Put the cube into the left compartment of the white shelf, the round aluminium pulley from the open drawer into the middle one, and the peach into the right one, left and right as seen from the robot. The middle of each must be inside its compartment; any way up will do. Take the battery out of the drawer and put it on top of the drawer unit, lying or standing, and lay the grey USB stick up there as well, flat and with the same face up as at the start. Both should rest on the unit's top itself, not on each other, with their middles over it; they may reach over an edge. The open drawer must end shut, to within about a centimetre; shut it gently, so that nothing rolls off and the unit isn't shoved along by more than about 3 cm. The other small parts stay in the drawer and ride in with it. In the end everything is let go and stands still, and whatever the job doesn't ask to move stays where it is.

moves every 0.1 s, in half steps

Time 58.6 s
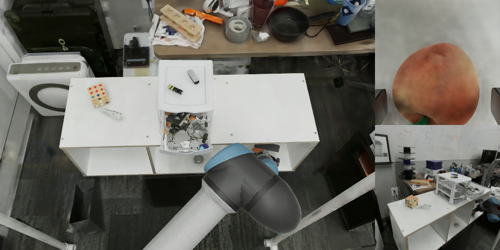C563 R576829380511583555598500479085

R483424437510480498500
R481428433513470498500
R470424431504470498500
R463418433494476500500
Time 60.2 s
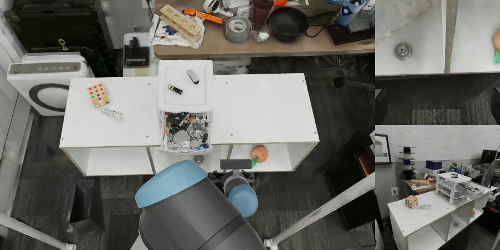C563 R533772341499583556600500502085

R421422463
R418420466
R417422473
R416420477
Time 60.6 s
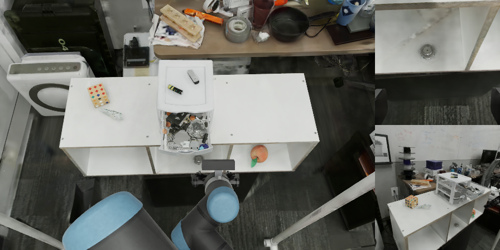C563 R519757335499583556600500502085

R416420487
R414418491
R415420506
R416422514
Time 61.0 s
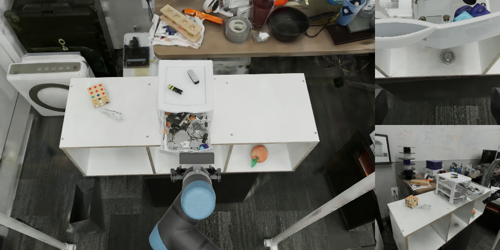C563 R504742335499583556600501502085

R447452515
R476480506
hold
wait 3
R501500511
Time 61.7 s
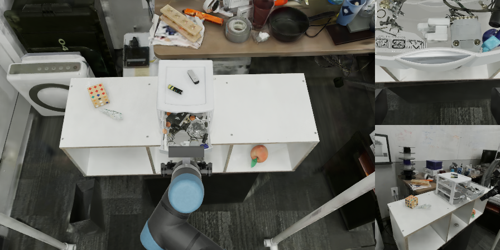C563 R499737336499583556600501502085

R499500523
R499498531
R498498533
R499496534
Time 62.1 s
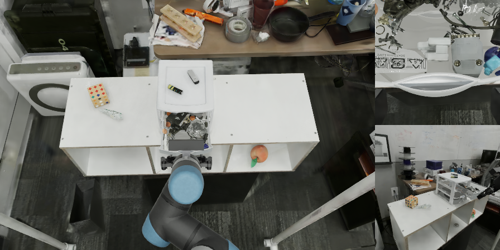C563 R498737341498583556600501502085

R501496533
R501496533
R499498531
R499498534
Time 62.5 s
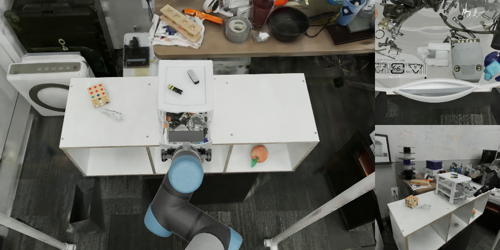C563 R498736347499583556600501502085

R499498534
R499496534
R498498533
R499498531
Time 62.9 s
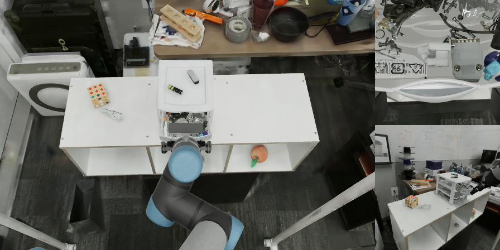C563 R498736353499583556600501502085

R498498533
R498498533
R498498533
R499498528
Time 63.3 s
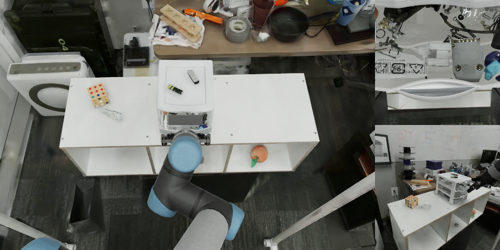C563 R498735358499583556600500502085

R500498527
R500500521
R500500521
R498500517
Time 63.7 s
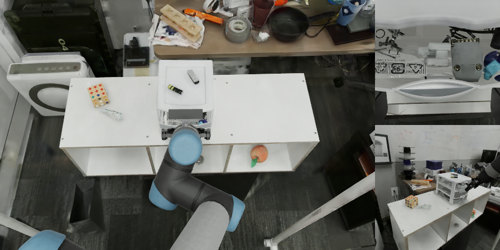C563 R498734362499583556600500502085

R500500518
R500502516
R500502516
R498502514
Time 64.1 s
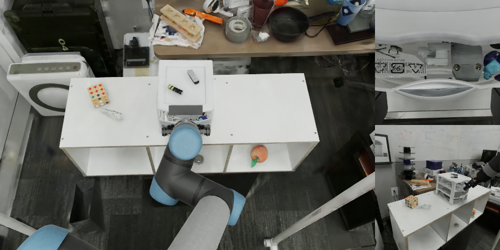C563 R498734365499583556600500502085

R498500511
R499500510
R499502510
R499502510
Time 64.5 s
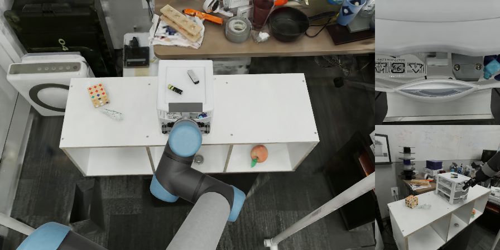C563 R498734367499583556600500502085

R498502509
R499502507
R499502507
R499502507
